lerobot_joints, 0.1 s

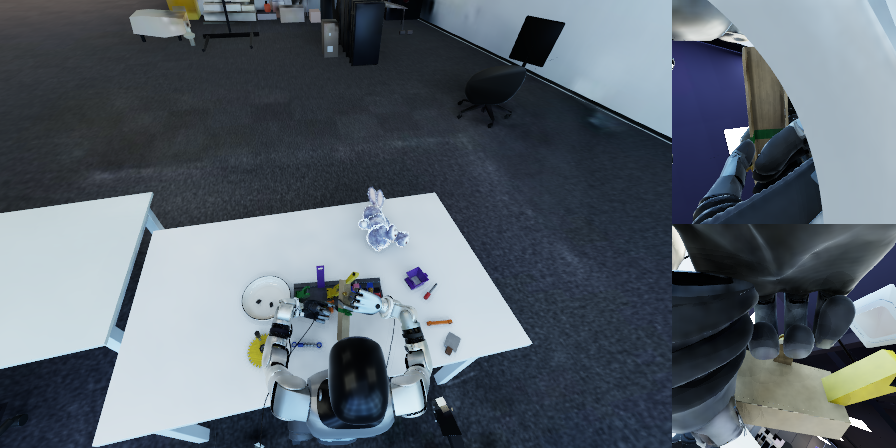R joints -29 -31 7 4 -94 -55 -52, 294 -12 148, 43 78 -45, 34 -60 -72, 42, tips 4 -70 137, 4 -126 134, 13 -77 86, 27 -80 86, 39 -82 70. L joints -36 24 -11 23 -19 53 -74, 278 31 89, -39 -81 43, 39 -57 -72, 56, tips 4 59 138, 0 128 135, 10 78 86, 25 81 82, 38 84 71. Camera -129 50 1011, 66 -4 -75, -4 -100 2
{"right_j1.pos": -29.2, "right_j2.pos": -31.2, "right_j3.pos": 7.4, "right_j4.pos": 4.2, "right_j5.pos": -94.2, "right_j6.pos": -54.7, "right_j7.pos": -51.5, "right_grip.pos": 49, "right_thumb_x.pos": 3.7, "right_thumb_y.pos": -70.1, "right_thumb_z.pos": 136.8, "right_index_x.pos": 3.8, "right_index_y.pos": -125.7, "right_index_z.pos": 134.4, "right_middle_x.pos": 12.9, "right_middle_y.pos": -76.6, "right_middle_z.pos": 86.4, "right_ring_x.pos": 27.5, "right_ring_y.pos": -79.5, "right_ring_z.pos": 86.2, "right_little_x.pos": 39.4, "right_little_y.pos": -82.3, "right_little_z.pos": 70.1, "left_j1.pos": -35.6, "left_j2.pos": 23.6, "left_j3.pos": -11.4, "left_j4.pos": 22.6, "left_j5.pos": -19.4, "left_j6.pos": 52.8, "left_j7.pos": -74.0, "left_grip.pos": 68, "left_thumb_x.pos": 4.2, "left_thumb_y.pos": 59.4, "left_thumb_z.pos": 137.6, "left_index_x.pos": 0.0, "left_index_y.pos": 128.5, "left_index_z.pos": 134.6, "left_middle_x.pos": 10.3, "left_middle_y.pos": 78.0, "left_middle_z.pos": 85.5, "left_ring_x.pos": 24.6, "left_ring_y.pos": 80.7, "left_ring_z.pos": 81.6, "left_little_x.pos": 38.2, "left_little_y.pos": 84.0, "left_little_z.pos": 70.8}

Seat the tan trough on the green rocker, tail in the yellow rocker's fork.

{"right_j1.pos": -30.8, "right_j2.pos": -29.7, "right_j3.pos": 13.3, "right_j4.pos": 12.1, "right_j5.pos": -104.0, "right_j6.pos": -50.2, "right_j7.pos": -65.3, "right_grip.pos": 0, "right_thumb_x.pos": 3.7, "right_thumb_y.pos": -69.9, "right_thumb_z.pos": 136.9, "right_index_x.pos": 3.8, "right_index_y.pos": -125.7, "right_index_z.pos": 134.4, "right_middle_x.pos": 12.9, "right_middle_y.pos": -76.6, "right_middle_z.pos": 86.3, "right_ring_x.pos": 27.5, "right_ring_y.pos": -79.5, "right_ring_z.pos": 86.3, "right_little_x.pos": 39.4, "right_little_y.pos": -82.3, "right_little_z.pos": 70.1, "left_j1.pos": -35.5, "left_j2.pos": 23.1, "left_j3.pos": -11.5, "left_j4.pos": 22.6, "left_j5.pos": -19.7, "left_j6.pos": 52.2, "left_j7.pos": -74.5, "left_grip.pos": 73, "left_thumb_x.pos": 4.4, "left_thumb_y.pos": 60.0, "left_thumb_z.pos": 137.6, "left_index_x.pos": 0.2, "left_index_y.pos": 127.8, "left_index_z.pos": 134.6, "left_middle_x.pos": 10.2, "left_middle_y.pos": 78.0, "left_middle_z.pos": 85.4, "left_ring_x.pos": 24.6, "left_ring_y.pos": 80.7, "left_ring_z.pos": 81.6, "left_little_x.pos": 38.2, "left_little_y.pos": 84.0, "left_little_z.pos": 70.8}
